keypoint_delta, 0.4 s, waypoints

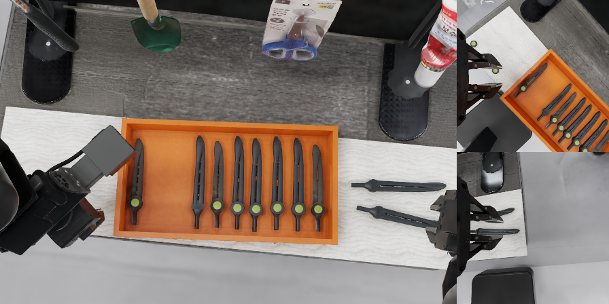R 306 886 87, 1 99 14, -22 14 -97, 26. L -205 867 103, 6 99 14, 68 6 -73, 30. Camera 950, 0 98 21, 100 0 0

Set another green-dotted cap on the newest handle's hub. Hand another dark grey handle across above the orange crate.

R500500500499501496501499504 L474521510480501458488506477
